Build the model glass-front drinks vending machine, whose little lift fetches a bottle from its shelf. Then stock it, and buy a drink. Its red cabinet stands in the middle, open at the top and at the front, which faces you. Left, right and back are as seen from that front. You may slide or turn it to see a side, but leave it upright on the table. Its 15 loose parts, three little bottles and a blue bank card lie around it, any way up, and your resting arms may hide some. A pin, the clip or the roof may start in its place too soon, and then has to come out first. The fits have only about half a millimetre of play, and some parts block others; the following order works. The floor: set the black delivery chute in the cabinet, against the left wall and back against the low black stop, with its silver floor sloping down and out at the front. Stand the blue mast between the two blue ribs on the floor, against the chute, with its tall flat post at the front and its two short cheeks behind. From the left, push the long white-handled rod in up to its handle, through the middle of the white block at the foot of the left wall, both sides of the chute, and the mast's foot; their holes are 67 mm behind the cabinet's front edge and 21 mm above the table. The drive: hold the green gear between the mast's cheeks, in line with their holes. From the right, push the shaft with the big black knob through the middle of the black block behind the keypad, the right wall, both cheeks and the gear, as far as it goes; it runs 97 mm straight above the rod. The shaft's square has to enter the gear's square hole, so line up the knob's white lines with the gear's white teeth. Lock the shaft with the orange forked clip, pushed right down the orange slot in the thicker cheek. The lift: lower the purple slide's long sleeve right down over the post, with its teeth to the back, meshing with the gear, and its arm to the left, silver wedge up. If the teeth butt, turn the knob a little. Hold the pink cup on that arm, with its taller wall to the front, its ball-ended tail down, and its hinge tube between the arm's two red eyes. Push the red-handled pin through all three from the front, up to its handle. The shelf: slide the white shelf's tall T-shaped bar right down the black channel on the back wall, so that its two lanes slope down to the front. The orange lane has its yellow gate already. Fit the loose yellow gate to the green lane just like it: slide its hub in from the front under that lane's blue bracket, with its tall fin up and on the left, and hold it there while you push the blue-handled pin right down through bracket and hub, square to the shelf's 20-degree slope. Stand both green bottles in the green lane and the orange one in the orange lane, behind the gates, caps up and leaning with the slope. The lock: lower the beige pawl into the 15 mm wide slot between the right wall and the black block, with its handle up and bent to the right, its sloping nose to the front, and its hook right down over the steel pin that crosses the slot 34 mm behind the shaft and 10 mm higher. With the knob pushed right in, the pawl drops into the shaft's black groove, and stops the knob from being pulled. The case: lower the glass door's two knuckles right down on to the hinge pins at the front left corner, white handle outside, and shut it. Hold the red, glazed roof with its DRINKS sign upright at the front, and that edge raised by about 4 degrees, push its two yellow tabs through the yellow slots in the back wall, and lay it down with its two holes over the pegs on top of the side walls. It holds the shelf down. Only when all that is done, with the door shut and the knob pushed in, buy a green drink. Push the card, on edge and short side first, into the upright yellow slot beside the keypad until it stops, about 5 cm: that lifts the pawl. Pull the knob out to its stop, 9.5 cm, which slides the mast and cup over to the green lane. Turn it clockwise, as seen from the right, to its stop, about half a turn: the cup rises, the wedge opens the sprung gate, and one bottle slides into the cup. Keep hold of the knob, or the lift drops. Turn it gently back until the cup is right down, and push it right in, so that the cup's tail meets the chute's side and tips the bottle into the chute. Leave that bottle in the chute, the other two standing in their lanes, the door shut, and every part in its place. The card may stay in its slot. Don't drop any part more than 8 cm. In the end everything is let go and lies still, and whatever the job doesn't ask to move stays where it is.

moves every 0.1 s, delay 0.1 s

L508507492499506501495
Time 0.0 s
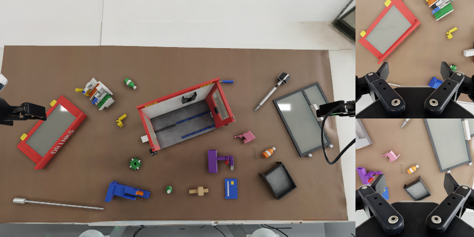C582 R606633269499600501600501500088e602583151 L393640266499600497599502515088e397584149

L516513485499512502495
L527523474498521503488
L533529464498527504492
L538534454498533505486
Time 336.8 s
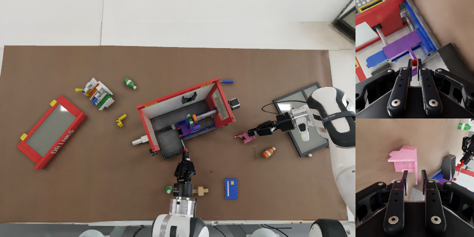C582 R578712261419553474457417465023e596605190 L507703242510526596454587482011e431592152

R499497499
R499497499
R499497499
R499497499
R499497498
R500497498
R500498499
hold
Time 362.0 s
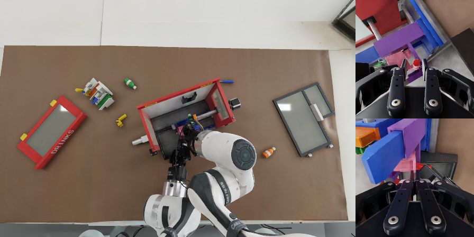C582 R505694257465592519531530410003e585586156 L503703255515529595454587481029e429592156

L498498493
L497495485
L496493480
L493492477
L489490477
L486491481
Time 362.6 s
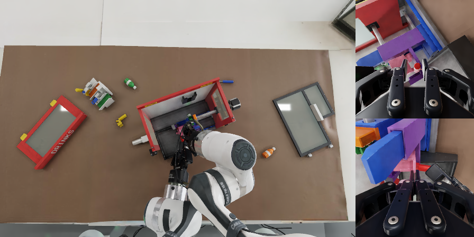C582 R505694257465592519531530410003e585586156 L505703252517529594453587482029e429592156

L486491483501497501500
L486492484501497501500
L487492483501497501500
L487492482501497501500
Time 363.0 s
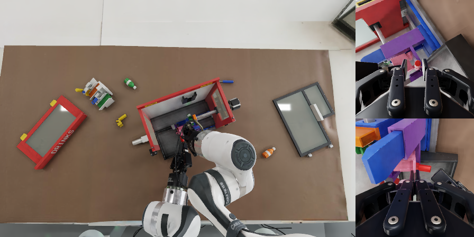C582 R504694257465592519531530410003e585586156 L505702249518529594454587482029e427591154

L487492482501497501500
L487492484501497501500
L487493487501497501500
L488493489501497501500
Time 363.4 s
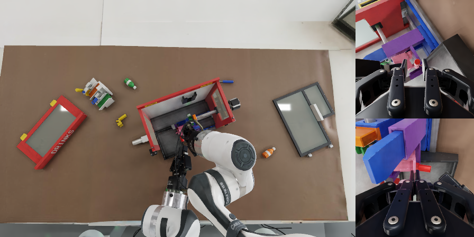C582 R504694257465592519531530410003e585586156 L504701247518529594454587482029e426590153

L488494491501497501500
L489495491501497501500
L489495491501497502500
L489495491501497502500
L489495491501497501500
L489495492501497501500
L489495492501497501500
L489495492501497501500
L489495492501497501500
L489495492501497501500
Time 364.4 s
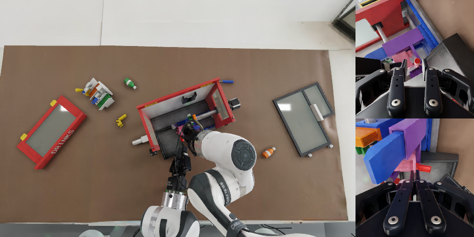C582 R504694258465592519531530410003e585586156 L504701246518529594454587482029e425590152

L491495492501497502500
L494496494
L496497498
L497498500
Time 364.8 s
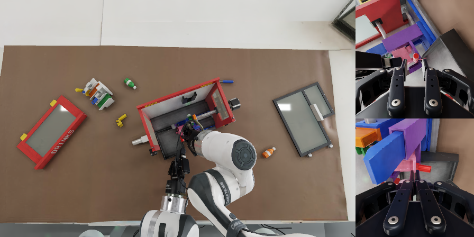C582 R504694258465592519531530410003e585586156 L502700244515528595454587482029e424589151

L498500502
L498500502
L498500502
L498500502
L498500502
L499500502
L499500502
hold
